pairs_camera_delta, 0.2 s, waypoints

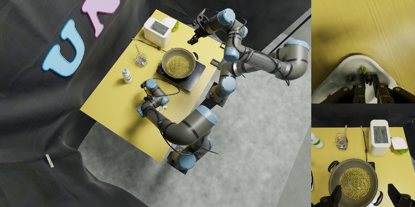R 232 -427 1180, -41 -1 91, 53 -82 22, 87. L -32 -44 1481, -1 25 97, 84 -53 15, 18. Camera 1440, 1 -26 -97

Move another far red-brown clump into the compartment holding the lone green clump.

L: position x=+1 y=+2 z=+3 rotation rx=-0.6 ry=+0.5 rz=-0.1 grip=-18
